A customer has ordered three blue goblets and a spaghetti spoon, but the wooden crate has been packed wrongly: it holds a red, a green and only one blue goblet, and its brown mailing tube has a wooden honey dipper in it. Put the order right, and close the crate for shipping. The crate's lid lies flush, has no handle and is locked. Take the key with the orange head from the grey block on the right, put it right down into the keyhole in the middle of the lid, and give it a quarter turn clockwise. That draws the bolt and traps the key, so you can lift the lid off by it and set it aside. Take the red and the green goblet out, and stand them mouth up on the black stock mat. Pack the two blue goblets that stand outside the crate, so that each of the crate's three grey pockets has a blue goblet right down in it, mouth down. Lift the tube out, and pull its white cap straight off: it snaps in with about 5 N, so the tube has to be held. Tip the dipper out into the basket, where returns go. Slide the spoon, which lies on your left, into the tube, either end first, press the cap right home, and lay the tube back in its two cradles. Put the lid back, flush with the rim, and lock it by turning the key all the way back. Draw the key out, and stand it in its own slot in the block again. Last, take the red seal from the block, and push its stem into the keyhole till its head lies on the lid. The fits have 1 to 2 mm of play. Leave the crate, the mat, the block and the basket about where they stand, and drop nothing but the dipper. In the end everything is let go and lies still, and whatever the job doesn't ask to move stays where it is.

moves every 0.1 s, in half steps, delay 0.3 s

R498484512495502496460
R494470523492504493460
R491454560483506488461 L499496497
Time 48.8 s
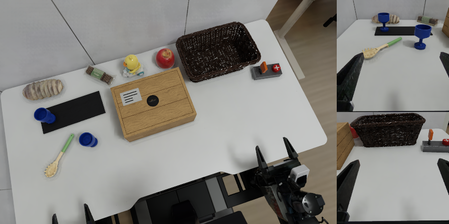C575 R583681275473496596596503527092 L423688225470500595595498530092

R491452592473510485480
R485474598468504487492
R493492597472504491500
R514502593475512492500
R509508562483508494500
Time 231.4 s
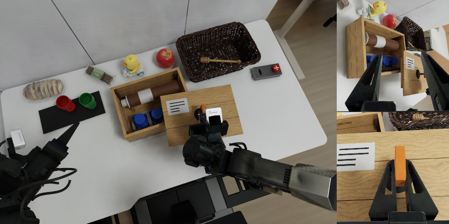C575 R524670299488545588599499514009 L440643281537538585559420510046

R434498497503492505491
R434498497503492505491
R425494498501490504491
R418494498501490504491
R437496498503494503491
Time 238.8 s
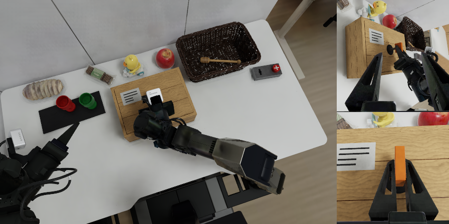C575 R486682315471546584595499532009 L440643281537538585559420510046

R502506501497464501491
R502506501497462501491
R503506499497462501491
R502506501497464501491
R502506501498464499491
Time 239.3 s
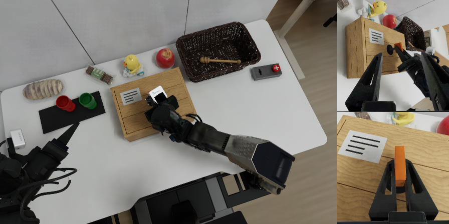C575 R485682315446546570579500561009 L440643281537538585559420510046

R503508499500464500491
R502508501498464499491
R500508500499464497491
R502510501499464497491
R502510501498464499491
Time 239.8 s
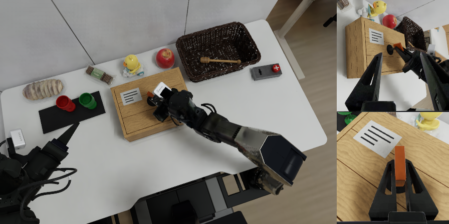C575 R484682315425545548553500585009 L440643281537538585559420510046

R502510501496464499491
R502510501497464497491
R499508502497464497491
R501510503496464499491
R501510503496464499491
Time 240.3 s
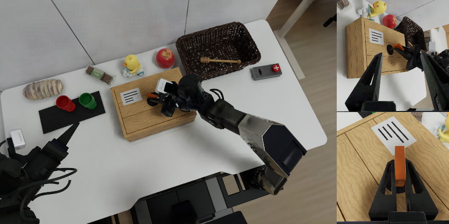C575 R484682314413546519521499598009 L440643281537538585559420510046

R499510502497464497491
R499510502497464497491
R499510502496464499491
R499510504494466498491
R499512504494466498491
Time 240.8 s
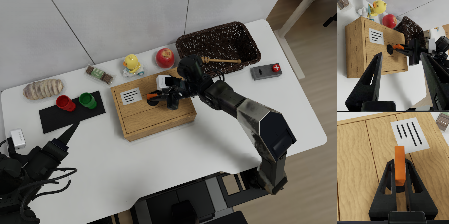C575 R484682313412546489487498599009 L440643281537538585559420510046

R497512503494474498491
R496514505493484496491
R497516503495492496491
R497512503
R499510502
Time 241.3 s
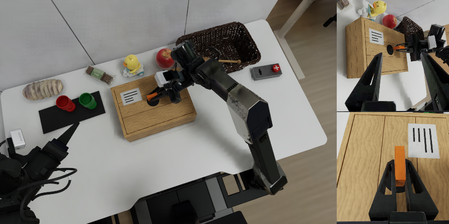C575 R484682312418547466461499592009 L440643281537538585559420510046

R498510499
R498510499
R498510499
R498508499
R498508499
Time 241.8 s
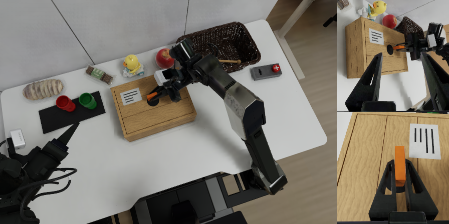C575 R484682312419546464460500592009 L440643281537538585559420510046

R498508499
R498508499
R498508499
R499506502
R499506502
R500506500
R500506500
R500506500
R500506500
R499504502
R499504502
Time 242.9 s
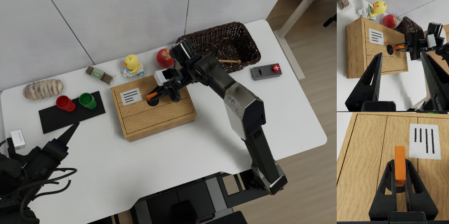C575 R484682312419546464460500592009 L440643281537538585559420510046

R500504500
R500504500
R500504500
R498504499501502498491
R498502499501506498491
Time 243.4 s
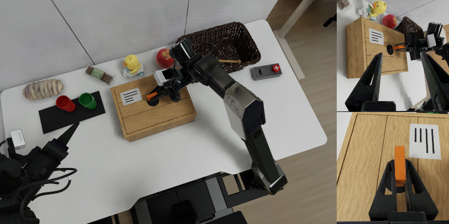C575 R484682312419546464460501592009 L440643281537538585559420510046

R498500499501510498491
R499498497503514499491
R499496497503512499491
R499496497505508497491
R499494497
R500492500
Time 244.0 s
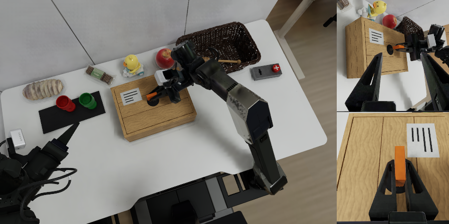C575 R484682313416545470467501594009 L440643281537538585559420510046

R500484500
R502474501
R502466501
R502456501
R503458499
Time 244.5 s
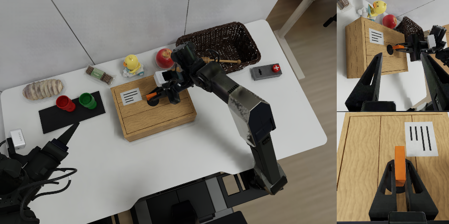C575 R484682313417548472469502595009 L440643281537538585559420510046

R503466499502500507491
R503472499502500507491
R503472499503500505491
R503472499
R503472499503500505491
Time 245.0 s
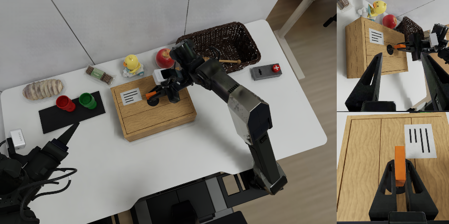C575 R483680313417548471469502595009 L440643281537538585559420510046

R503478499
R503482499
R502484501
R502492501
R501504496
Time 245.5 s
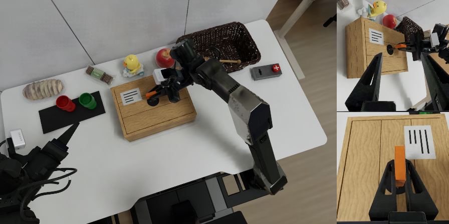C575 R483678313417548472469501595009 L440643281537538585559420510046

R502508494
R499506496
R499502496
hold
hold
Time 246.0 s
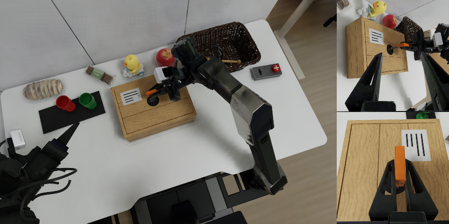C575 R484677313416547473469500595009 L440643281537538585559420510046

R503482497
R508464496500504500491
R530456493501514503491
R555458486502522501491
R572454479504524501491
R574446480505524504491
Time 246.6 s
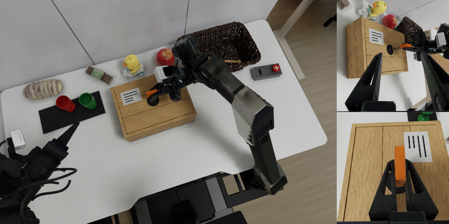C575 R485673312415547475472502596009 L440643281537538585559420510046

R576452481503526503491
R576458485504528501491
R578460488506528502491
R577462490506530502491
R572466492504528501491
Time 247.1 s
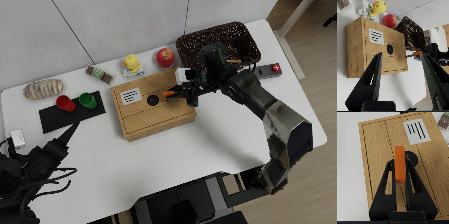C575 R502666309413548493494503600009 L440643281537538585559420510046

R573470495504528501491
R578474500504530501491
R570480500504528501491
R570482504504530501491
R575486508504532501491
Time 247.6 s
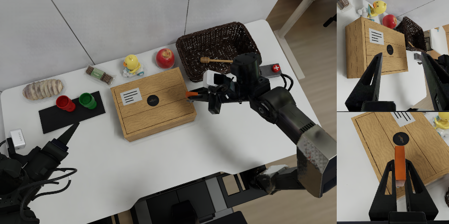C575 R519661307414548514517502598009 L440643281537538585559420510046

R566488509504526501491
R565492513504528501491
R572498519500532500491
R562500516500528500491
R563502521502528501491
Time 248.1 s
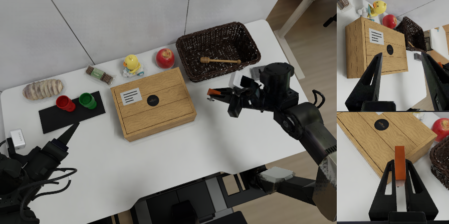C575 R534659309419548534539501592009 L440643281537538585559420510046

R569508527502530501491
R563508525502528501491
R560512528500528500491
R565516534500532500491
R559518532500528500491
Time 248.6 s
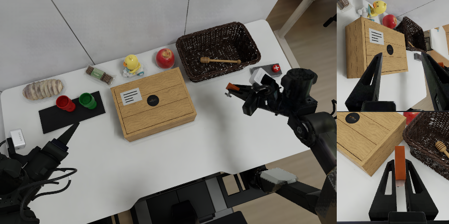C575 R549661314429548552560502580009 L440643281537538585559420510046

R556524533501526498491
R561528539501530498491
R560530541498530499491
R556534542497528501491
R556540546498528499491
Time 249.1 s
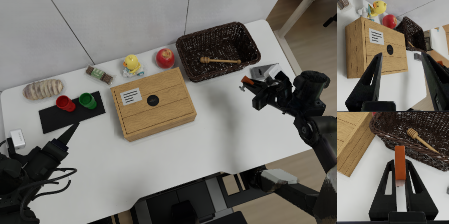C575 R563665322443548567577500564009 L440643281537538585559420510046

R558546548496528499491
R553546549496526501491
R551548550496526501491
R551552550496526501491
R533538534496518499491
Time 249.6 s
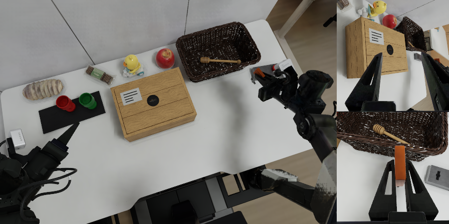C575 R576672332460547579589500546009 L440643281537538585559420510046

R533540534496516499491
R538542544497520501491
R544550550497524501491
R529546533494516500491
R524544529494512500491
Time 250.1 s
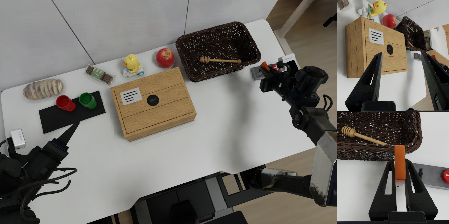C575 R585679342474546585596500529009 L440643281537538585559420510046

R525538532498514499491
R525536532498514499491
R520540523496510501491
R517528518497508501491
R513526511498506499491
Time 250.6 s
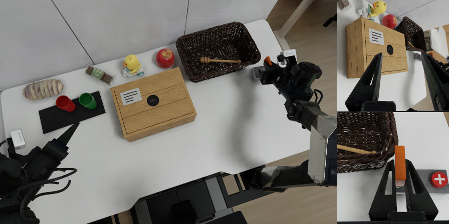C575 R591687350484547587598500518009 L440643281537538585559420510046

R510524508
R509524505
R511522506498504499491
R509520503
R508520502
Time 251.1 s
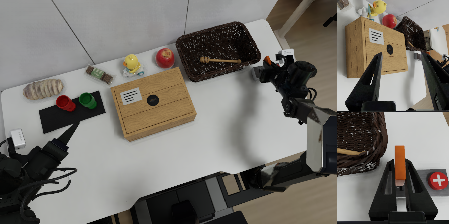C575 R593692353487548587599501515009 L440643281537538585559420510046

R506520502
R506514502
R504510499
R506504500
R506502502
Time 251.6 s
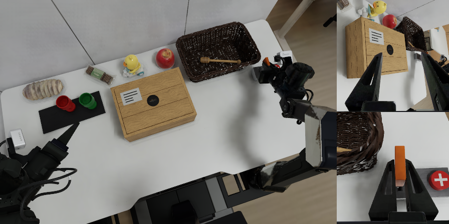C575 R593695353487548587599501514009 L440643281537538585559420510046

R506502502
R504504499
R504504501
hold
hold
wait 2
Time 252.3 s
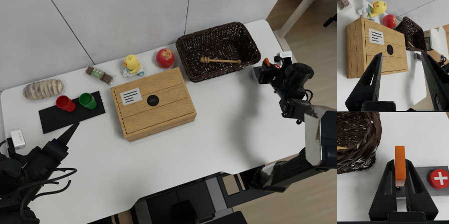C575 R594696353488549587599500513009 L440643281537538585559420510046

hold
R501500496500496500491
R504502495500494500491
R504502495
R501504496
R498506499
R498508499
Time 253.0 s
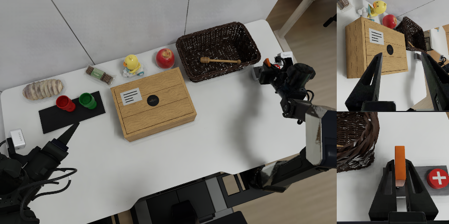C575 R595696353487549586599500514009 L440643281537538585559420510046

R498512499
R496512499
R497512497
R497514497
R497512497
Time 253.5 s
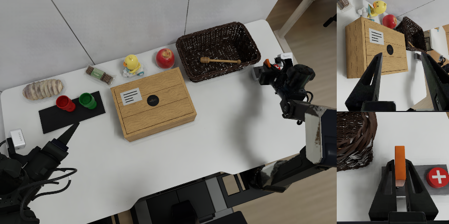C575 R595697353487547587599500514009 L440643281537538585559420510046

R497512497
R497512497
R497512497
R497512497
R497512497
R497512497
R497510497
R497510497
R499510496
R499510496
R499508497
R499508497
R499508497
R499508497
R499508497
R499508497
R499508497
R499508497
R499508497
R499502497
R499498497
R499490497
R499484497
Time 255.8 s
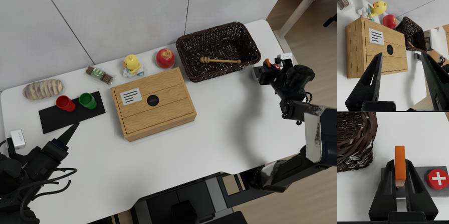C575 R595697354487547588599500515009 L440643281537538585559420510046

R496486494
R494486494
R497478501509500499491
R498476506511500499491
R500478506509500499491
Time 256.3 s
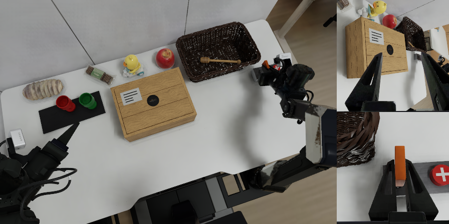C575 R594699352486552584599501516009 L440643281537538585559420510046

R500482506509500499491
R500486506509500499491
R500488506509500499491
R502486507508502501491
R502480507509502499491
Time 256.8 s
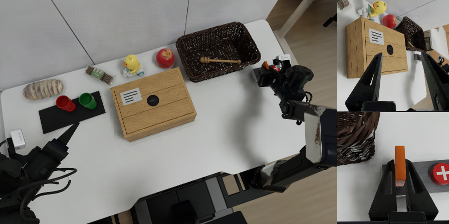C575 R594700352486551585599501516009 L440643281537538585559420510046

R502476507509502499491
R501476509509500499491
R499474508509500499491
R502476507509500499491
R501476509509500499491
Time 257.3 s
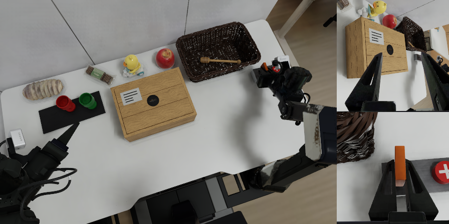C575 R594702352486551585599501516009 L440643281537538585559420510046

R502476507509502499491
R502478507507500498491
R500482506
R500484506
R501488503
R499492502
R499496502
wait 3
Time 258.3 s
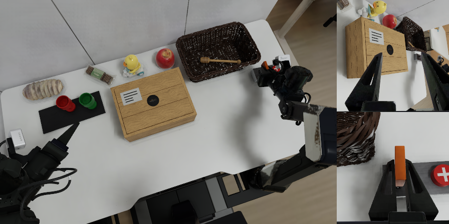C575 R594700352486549586599501516009 L440643281537538585559420510046

R500502500
R500506500
R501512498
R501520498
R501520498
R501522496
R501520496
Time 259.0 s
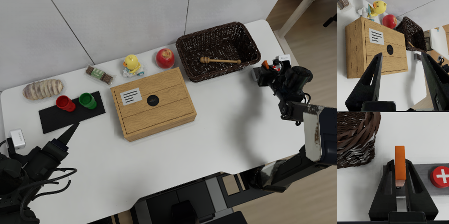C575 R594699353486547587599500516009 L440643281537538585559420510046

R501518496
R501516496
R501514496
R501512496
R501512496
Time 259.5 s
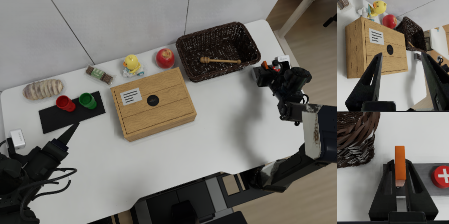C575 R594700353486547587599500516009 L440643281537538585559420510046

R501512496
R501510496
R501506496
hold
hold
R501502498499502502517
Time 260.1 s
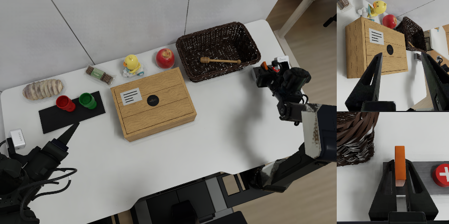C575 R594702353486548587599500516009 L440643281537538585559420510046

R501502498499502502517
R500502500500500500513
hold
hold
hold
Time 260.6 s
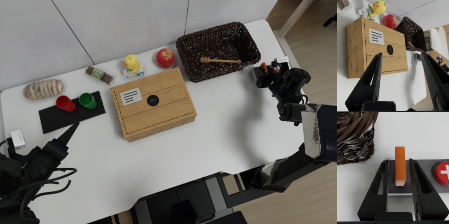C575 R594702352486548586599501516025 L440643281537538585559420510046

hold
R503496491
R505492478
R509486454
R512476439
R510478457
R524476485494504498521
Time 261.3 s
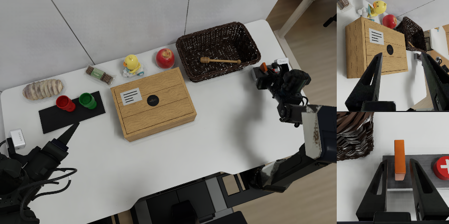C575 R594703349486550586599501516025 L440643281537538585559420510046

R534478499482504496521
R538476512480504496512
R535472522487504496500
R529482522489504496500
R522492516491504497500
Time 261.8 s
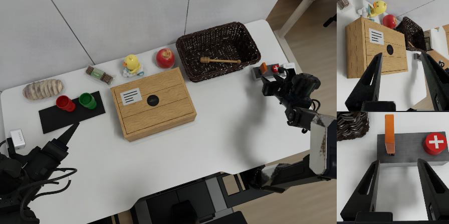C575 R599700343488560579599501514045 L440643281537538585559420510046

R519500513490504499500
R514502509492502499500
R513500511492502498500
R514500509492502498500
R515496511492502498500
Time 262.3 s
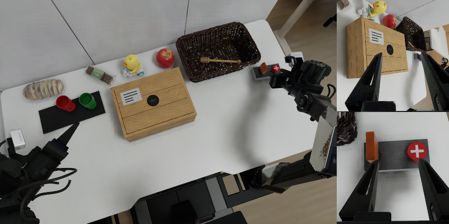C575 R604697347491566574599501512045 L440643281537538585559420510046

R514498509492502498500
R509498505
R504500501
hold
R504500499
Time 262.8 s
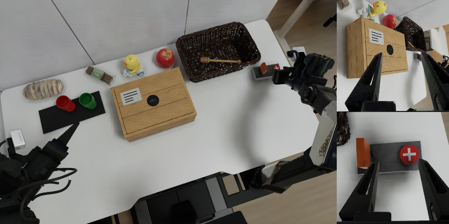C575 R606697348492570571599500511045 L440643281537538585559420510046

hold
R505510504
R508520509500504500500
R510532514
R511538512497504501500
R511536512
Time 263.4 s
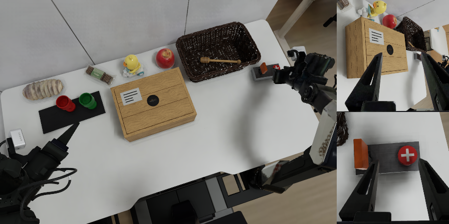C575 R607698349494570571599499510045 L440643281537538585559420510046

R508526509499504502500
R506520506
R504518506
R504518506
R504518506
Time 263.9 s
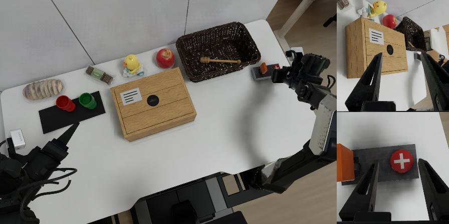C575 R609704352495570571600499508045 L440643281537538585559420510046

R503512503
R501512504
R501510504
R501508503499500502460
R500506500497500501460
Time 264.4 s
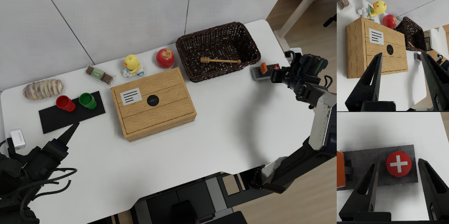C575 R610707354495570571600499507045 L440643281537538585559420510046

R500502500500500500468
R500502500500500500472
R500502500500500500472
R500502500500500500472
hold
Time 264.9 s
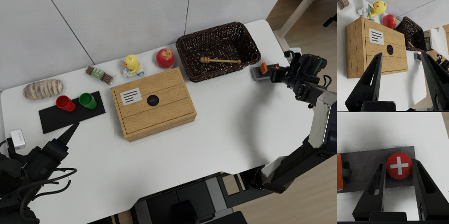C575 R610708354495570571600500507029 L440643281537538585559420510046

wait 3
R500492500
R500484500
R498470499
R499456502
R497426501
R495404503
R468402489509496499490
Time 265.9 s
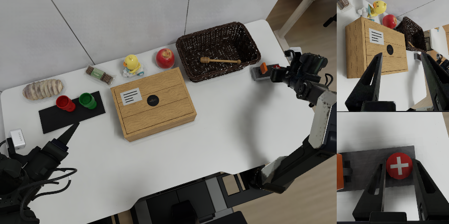C575 R610706354495572569600501507029 L440643281537538585559420510046

R440414476509492499490
R421440464504486499490
R423454466504486499490
R425464465504488499490
R449476475502492501490
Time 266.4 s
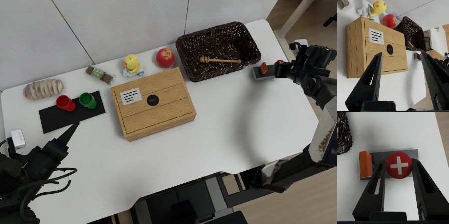C575 R602690350492572569599500511029 L440643281537538585559420510046

R447474476504492501490
R437474473504490501490
R423470466504486499490
R447474476504490499490
R444476477504490499490
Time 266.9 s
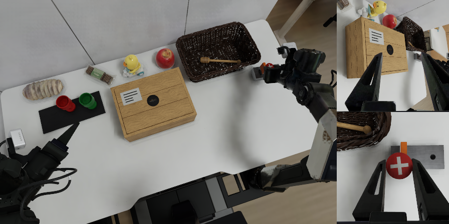C575 R589686343487572568599501517029 L440643281537538585559420510046

R437478473502490501490
R420474467502486501490
R446478478504490501490
R444476479504490501490
R436476477504490501490
